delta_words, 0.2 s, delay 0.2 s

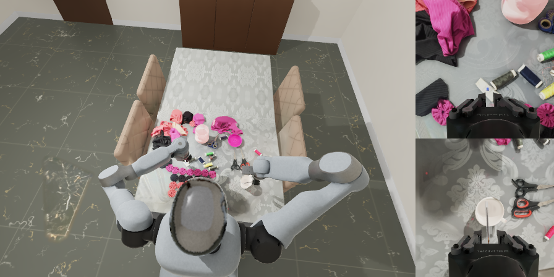R 293 1188 476, 6 98 19, 8 -20 98, 29. L -107 1272 633, 4 97 23, 99 -1 -11, 14. Camera 1318, 2 84 54, 100 -3 0

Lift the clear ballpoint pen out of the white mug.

R right 4 down 10 away 2 tipnear 1 ccw 1 tipright 1 close 1 L left 2 down 7 away 2 ccw 1 close 1
